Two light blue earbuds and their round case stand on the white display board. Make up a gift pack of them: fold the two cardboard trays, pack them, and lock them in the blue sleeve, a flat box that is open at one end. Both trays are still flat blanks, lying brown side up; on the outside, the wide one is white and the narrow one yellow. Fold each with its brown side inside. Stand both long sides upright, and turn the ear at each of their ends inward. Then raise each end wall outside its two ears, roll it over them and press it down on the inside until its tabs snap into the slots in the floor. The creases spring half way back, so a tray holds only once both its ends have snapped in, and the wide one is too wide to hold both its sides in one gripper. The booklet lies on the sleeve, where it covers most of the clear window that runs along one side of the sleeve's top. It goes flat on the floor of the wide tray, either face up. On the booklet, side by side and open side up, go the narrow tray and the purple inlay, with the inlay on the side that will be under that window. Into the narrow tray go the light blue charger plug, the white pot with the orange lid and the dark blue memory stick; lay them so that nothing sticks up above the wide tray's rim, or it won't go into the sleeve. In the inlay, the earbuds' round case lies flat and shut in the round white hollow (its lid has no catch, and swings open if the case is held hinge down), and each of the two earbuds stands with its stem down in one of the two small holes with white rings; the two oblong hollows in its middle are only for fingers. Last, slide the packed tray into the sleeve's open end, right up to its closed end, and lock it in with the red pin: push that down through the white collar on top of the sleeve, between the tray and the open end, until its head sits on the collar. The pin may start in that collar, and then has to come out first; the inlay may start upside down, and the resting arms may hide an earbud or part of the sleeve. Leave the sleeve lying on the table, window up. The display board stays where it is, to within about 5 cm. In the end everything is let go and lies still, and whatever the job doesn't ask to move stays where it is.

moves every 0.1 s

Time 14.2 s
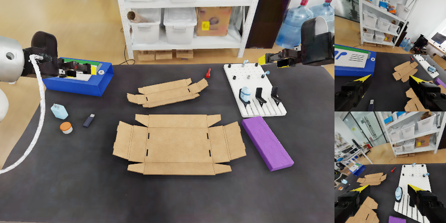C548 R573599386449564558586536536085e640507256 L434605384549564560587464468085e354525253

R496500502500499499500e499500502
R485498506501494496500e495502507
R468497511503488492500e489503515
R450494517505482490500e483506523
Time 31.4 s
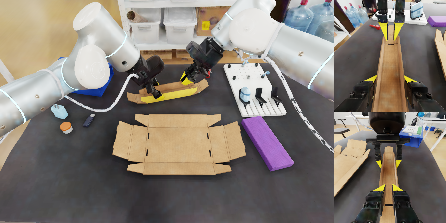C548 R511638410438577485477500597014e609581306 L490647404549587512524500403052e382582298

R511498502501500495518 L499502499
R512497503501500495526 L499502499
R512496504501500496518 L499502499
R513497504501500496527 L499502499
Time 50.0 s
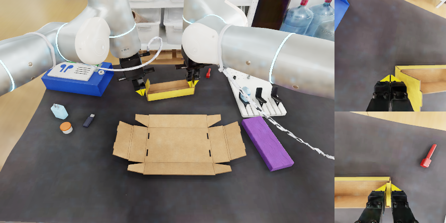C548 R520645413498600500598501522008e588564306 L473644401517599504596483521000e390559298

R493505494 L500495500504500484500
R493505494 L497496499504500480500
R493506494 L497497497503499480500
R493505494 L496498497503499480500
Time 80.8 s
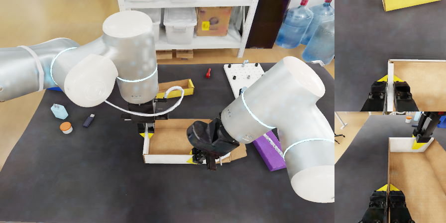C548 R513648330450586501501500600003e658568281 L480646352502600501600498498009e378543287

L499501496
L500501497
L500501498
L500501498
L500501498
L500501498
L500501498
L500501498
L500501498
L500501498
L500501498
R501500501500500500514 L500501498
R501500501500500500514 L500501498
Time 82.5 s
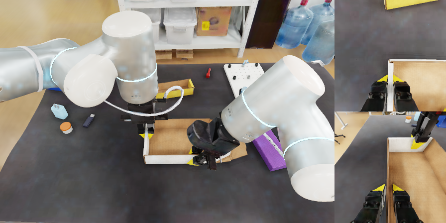C548 R513647331450586500501500600015e658567281 L480646352502600500600498500009e378543287

R500481500
R500461500
R512457503502499499516
R524465504503499497516
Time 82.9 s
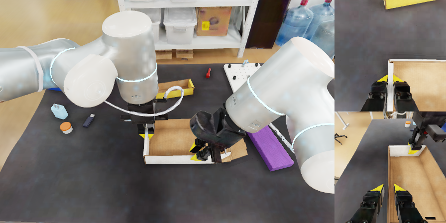C548 R516638330452588499500501600026e659562278 L481646351502600500600498500009e378543287

R525481504502500497509
R527490503501500491505
R532497500500500484505
R532493501502500482508
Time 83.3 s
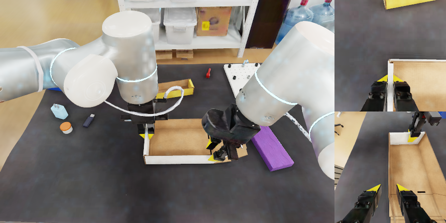C548 R528637330467594498500502600035e661554274 L481646351502600500600498500009e378543287

R532492503502500482505
R519509505501500489500
R505525508501500497500
R501525503
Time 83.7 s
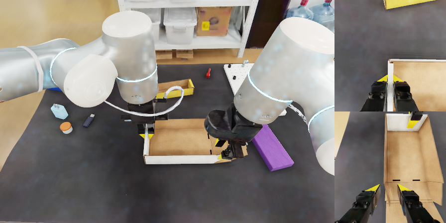C548 R535640332479598501500499600039e659550274 L481646351502600500600498500009e378543287

R502515507
R500501519
R499498527
R499499528
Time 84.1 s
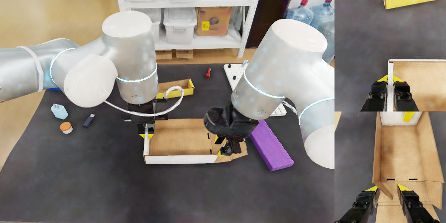C548 R535642339479598500500500600039e657552277 L481646351502600500600498500009e378543287

R499486525
R499473521
R496473529
R496480538
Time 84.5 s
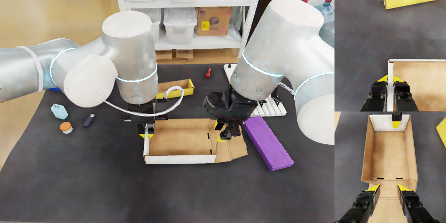C548 R535636348480598499499500600039e654552280 L481646351502600500600498500009e378543287

R498490536
R498497536
R498502538
R498503528
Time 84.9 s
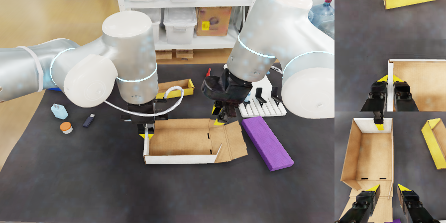C548 R535635362479598500500500600039e649554284 L481646351502600500600498500009e378543287

R499516509
R498525495
R500526490
R500516483
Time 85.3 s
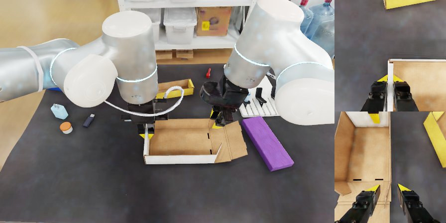C548 R535642362479598500500500600039e649556285 L481646351502600500600498500009e378543287

R499504481
R499499481
R500498489
R500497490
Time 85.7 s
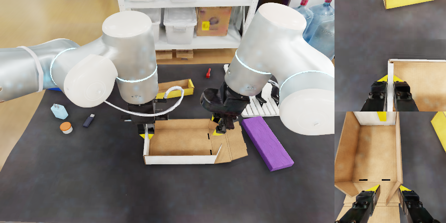C548 R535643357480598500500500600039e651556284 L481646351502600500600498500009e378543287

R500498490
R499497490
R499498492
R499497493
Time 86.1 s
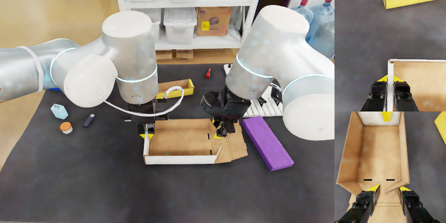C548 R535643353480598500500501600039e652556283 L481646351502600500600498500009e378543287

R500497493
R500497493
R499498494
R499498496
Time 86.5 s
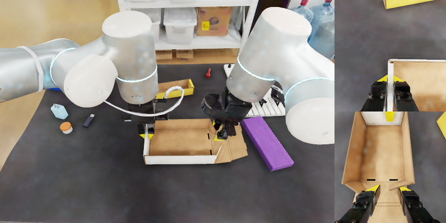C548 R535643351480598499500501600039e653555282 L481646351502600500600498500009e378543287

R499498498
R500497500
R500497500
R500498500
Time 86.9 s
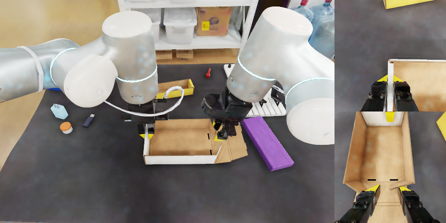C548 R535642351479598500500500600039e654555281 L481646351502600500600498500009e378543287

hold
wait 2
R511495496498507504491
R523491492495514508491
R534488492494516509485
